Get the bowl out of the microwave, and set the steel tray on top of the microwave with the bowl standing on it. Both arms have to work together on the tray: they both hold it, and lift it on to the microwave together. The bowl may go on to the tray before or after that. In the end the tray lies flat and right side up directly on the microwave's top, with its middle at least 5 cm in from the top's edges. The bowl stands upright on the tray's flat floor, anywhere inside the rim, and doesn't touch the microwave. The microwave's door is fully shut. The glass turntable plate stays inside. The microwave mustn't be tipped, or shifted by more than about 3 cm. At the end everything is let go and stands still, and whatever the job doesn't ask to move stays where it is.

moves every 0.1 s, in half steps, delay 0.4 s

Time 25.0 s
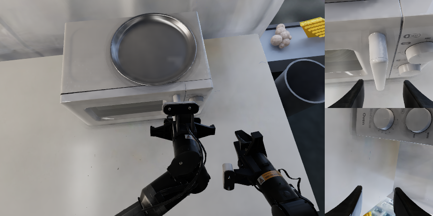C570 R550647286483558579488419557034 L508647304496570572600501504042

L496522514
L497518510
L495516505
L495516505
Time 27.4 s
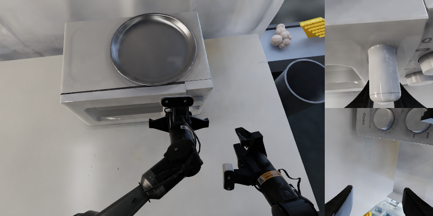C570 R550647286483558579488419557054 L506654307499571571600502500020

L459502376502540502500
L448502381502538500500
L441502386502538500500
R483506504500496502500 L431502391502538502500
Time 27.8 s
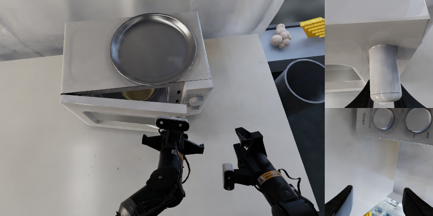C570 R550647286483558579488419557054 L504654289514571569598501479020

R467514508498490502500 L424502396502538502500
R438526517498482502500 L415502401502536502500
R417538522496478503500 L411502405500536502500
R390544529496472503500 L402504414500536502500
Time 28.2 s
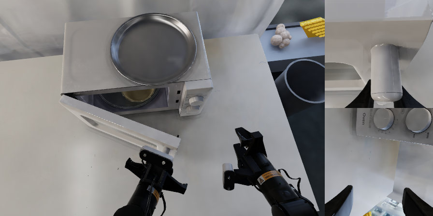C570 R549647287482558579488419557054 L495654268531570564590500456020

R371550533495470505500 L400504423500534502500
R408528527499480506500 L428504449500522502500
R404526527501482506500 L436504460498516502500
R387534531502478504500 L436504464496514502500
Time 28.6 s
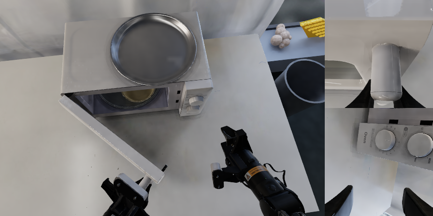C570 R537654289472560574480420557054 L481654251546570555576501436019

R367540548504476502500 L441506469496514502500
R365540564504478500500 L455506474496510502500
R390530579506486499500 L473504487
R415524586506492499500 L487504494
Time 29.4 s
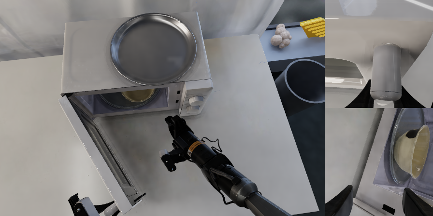C570 R499668304454560565467420550054 L465654240556570544561501421020

R497502508 L496504500
R499502506 L498504500
R499502506 L498502502
R499502506
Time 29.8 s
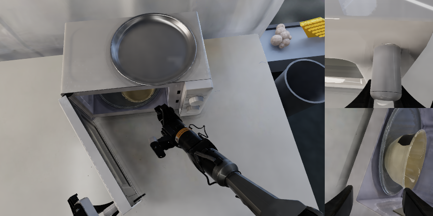C570 R494669311453559566467419548054 L465654239556570544561501421020

R502504504
R502504502
R502502500
hold
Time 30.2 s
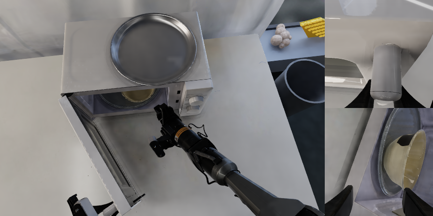C570 R493669311453559566467419548054 L465654239556570544562501421020

hold
hold
hold
R495502509
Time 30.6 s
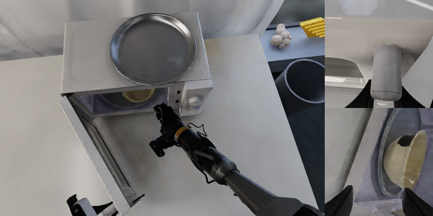C570 R493669311453559566466419548054 L465654239556570544562500421020

R486504518
R474508531
R467510538
R465508540
R465506540
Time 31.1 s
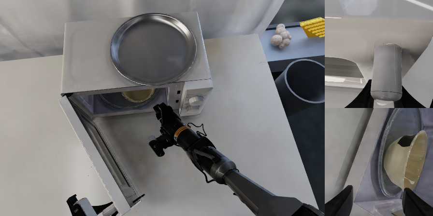C570 R493670312453559565465419548054 L465654239556570544562500422020

R468506534
R472508529
R479508520
R484508512
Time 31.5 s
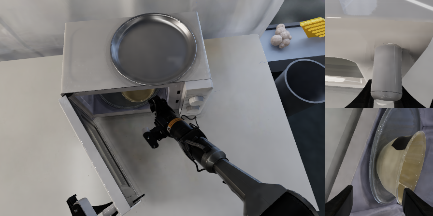C570 R487671320453559566465419548054 L465654239556570544562500422020

R491506505
R494502499
R496500498
R496500498
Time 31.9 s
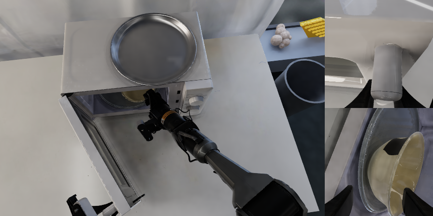C570 R484672324453559566465419548054 L465654239556570544562500422020

R496500498
R496500498
R496500498
R496500498
R496500498
hold
R494500499500498500460
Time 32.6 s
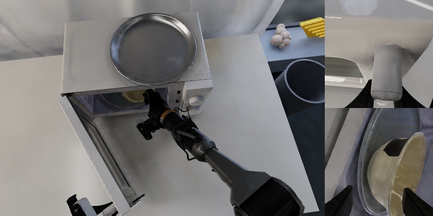C570 R483673325453559566465420548054 L465654239556570544562500422020

R492500501500498500460
R494500501500500500461
R496502500500498500480
R502510496498498496495
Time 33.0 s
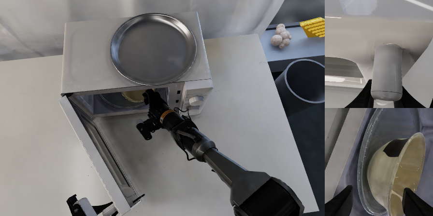C570 R483673325453559565465420548047 L465654239556570544562500422020

R500504498500500500495
R501496494500498498495
R503490492
R507482477
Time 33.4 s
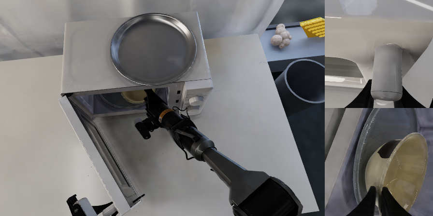C570 R482672325453559566466419548006 L465654239556570544562500422020

R511472461500496498495
R518464438498494496495
R524456422497492496495
R522452432496494498495
R516448448498496500496
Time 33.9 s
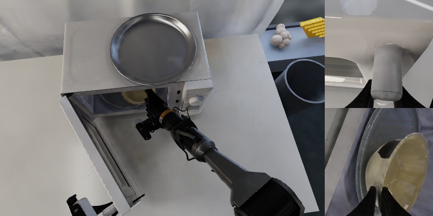C570 R484672322453561564464421549005 L465654239556570544562500422020

R507454475
R503462494505500505496
R498468504507500505496
R497470506507500505496
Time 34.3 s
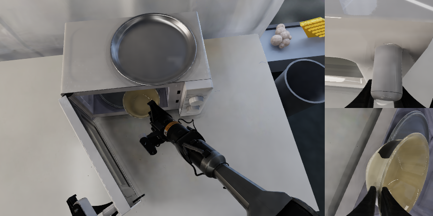C570 R487670310454567558458426553005 L465654239556570544562500422020

R497470506507500507496
R497470506509500507496
R497474506507500505496
R497482508505500505496
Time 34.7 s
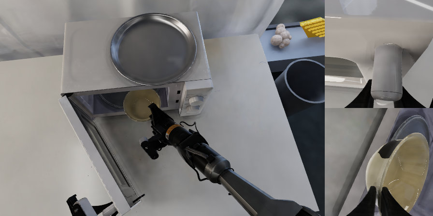C570 R488668308454568557458427554005 L465654239556570544562500422020

R497488506
R497492506
R497494506
R500496504
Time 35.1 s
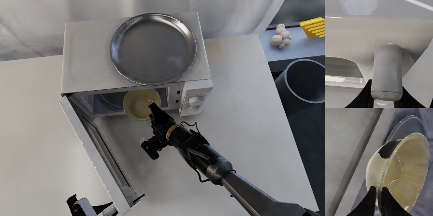C570 R488666308453567558458426552005 L465654239556570544562500422020

R500496502
hold
hold
hold
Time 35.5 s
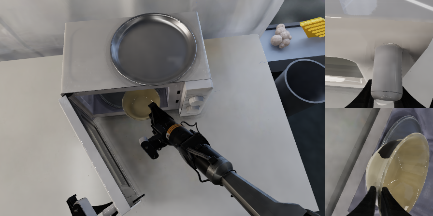C570 R487665308453566559459425551005 L465654239556570544562500422020

hold
hold
hold
hold
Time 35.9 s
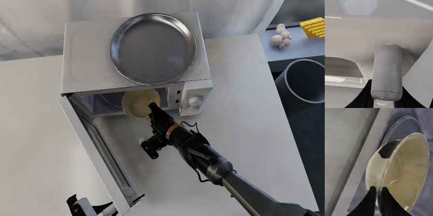C570 R487665308452565559459424551005 L465654239556570544562500422020

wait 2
R508498485
R516496470498498498496
R530494437495496495496
R539498412491494493496
R550490385489492491496
R556482370488490486496
R555454380488490486496
R555430398488492486496
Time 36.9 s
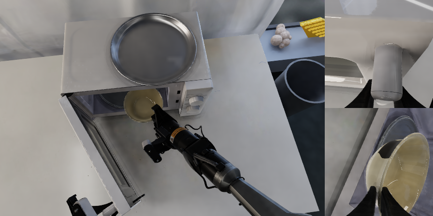C570 R492660302452565559460424551005 L465654239556570544562500422020

R543404429489496489496
R534386454491498491496
R523374477493500493496
R520370486495502495496
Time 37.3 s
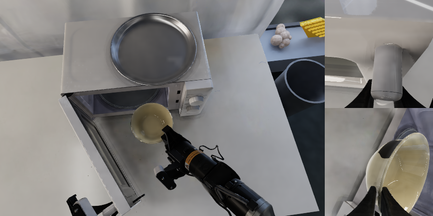C570 R500650284452569554454427551005 L465654239556570544562500422020

R517376508495506495496
R517382524493510493496
R508418567493516493496
R500454603491520493496
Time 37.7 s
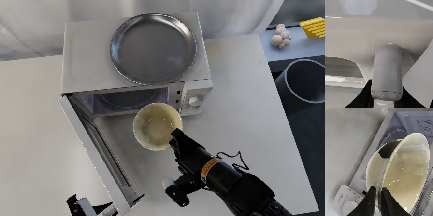C570 R503627280452570553453428552005 L465654239556570544562500422020

R492496630491520493496
R487522639489520493496
R487532643491518493496
R485532643491516495496
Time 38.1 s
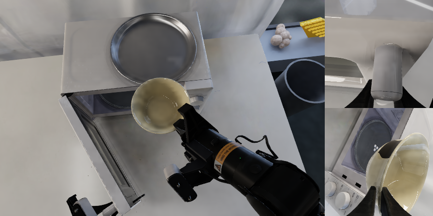C570 R504605289455568558458427554005 L465654239556570544562500422020

R489540622493514495496
R492550600493510495496
R495564560493506495496
R498570530493504495496
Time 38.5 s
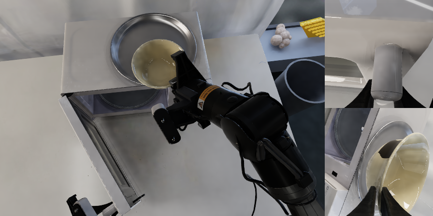C570 R502606311462570561463428559005 L465654239556570544562500422020

R499562512494502497496
R499550506
R500532502
R502518500
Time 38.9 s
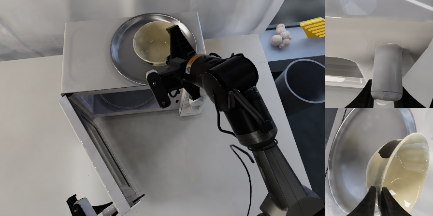C570 R501614327467572561466430563005 L465654239556570544562500422020

R502510500
R502508498
R502508498
R502510498
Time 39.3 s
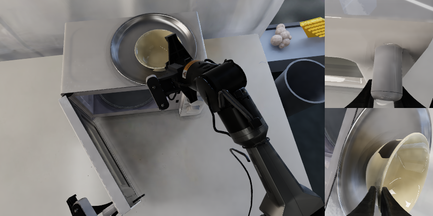C570 R500620328467573560465431564005 L465654239556570544562500422020

R502510498
R502508500
R500504500
hold
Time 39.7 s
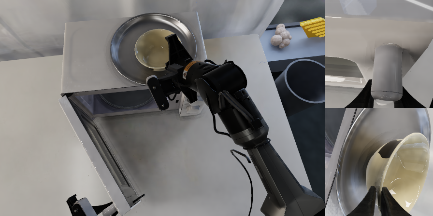C570 R500620328467572561465431563005 L465654239556570544562500422020

R500504500
hold
hold
R500506500500500498536 L509498505502498500500
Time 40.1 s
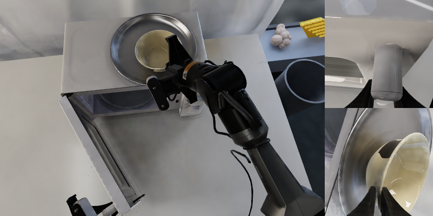C570 R500620328467573560466431564005 L465654239556570544562500422020

R500510500500500498536 L517498510502496500500
R500512498498500500525 L536498520502490498500
R502520496496500498505 L551496530502486500500
R503522494495500495500 L567494544502480500500
R502522496495500495500 L576494556502476500500
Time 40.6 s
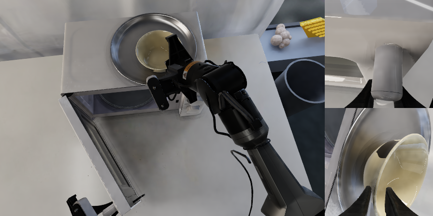C570 R500619328467571561466430563025 L465654239556570545563500423020

R503518494495500495500 L582494568504472500500
R505516491495500495500 L585492579506470503500
R510502481498500498500 L582492588505468505500
R518488472500500500500 L576496592505468509500
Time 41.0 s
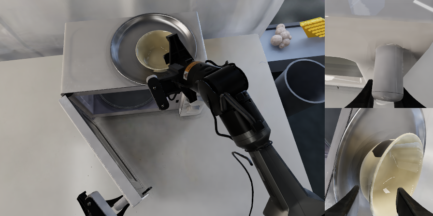C570 R500619328466570563467429562040 L474654245550570551573498431020

R536482452504502500500 L567496597505468509500
R554482438506502501500 L561496598505468511500
R576494423506506501500 L554494601505468511500
R589502416504508500500 L550494605505468513500
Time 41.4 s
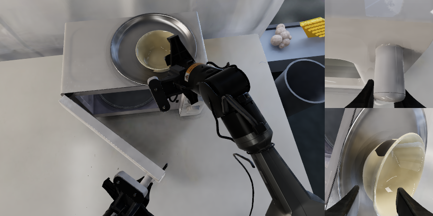C570 R501618327466570563467429562040 L488654258541570558584496446020

R595508413504510500500 L541494608505470513500
R595512411504510500500 L537494609505470513500
R594512409504512500500 L529494610502472514500
R594512409504512500500 L525494610502472514500
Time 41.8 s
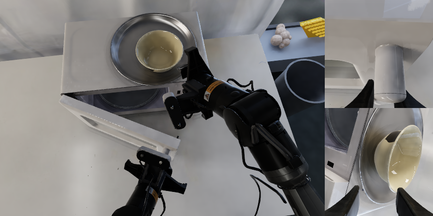C570 R513613313466566567471425560040 L500654277524571567595496470020

R592512408504514498500 L517496595500478514500
R592512408502516498500 L511496578500484514500
R581514417500516498500 L507498555500492516500
R571518426498516498500 L507498539500498516500
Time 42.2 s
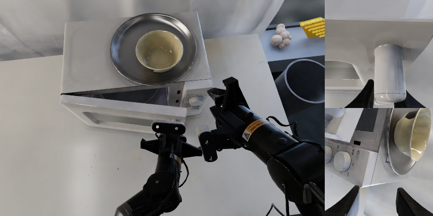C570 R529613297470562572477422558040 L505654297508570571600496494020

R555522444494512497500 L507498523498502516500
R541524459492510497500 L507498513498506516500
R523524475492504497500 L508500503498510516500
R510524487490502497500 L508500503500512514500
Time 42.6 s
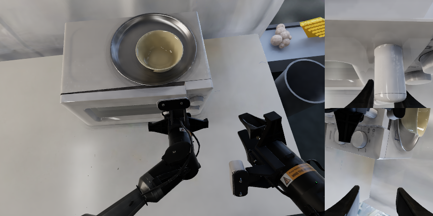C570 R541611285474558578483418555040 L506654309498570571600495507020

R503522494490500497500 L508498503503512512500
R501522494490500497500 L508498503503512512500
R500522496490500497500 L508498503503512512500
R500522496490498497500 L508498503503512512500
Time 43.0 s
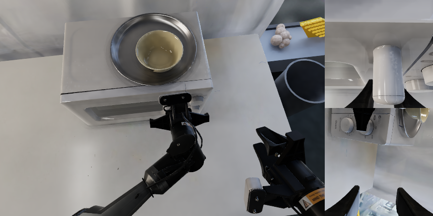C570 R548611279479556580486417554040 L506654311494571570599498511020

R498518496492498497500 L508500503503512512500
R500512498 L508498503503512512500
R498508500 L508498503503512512500
L508498503503512512500
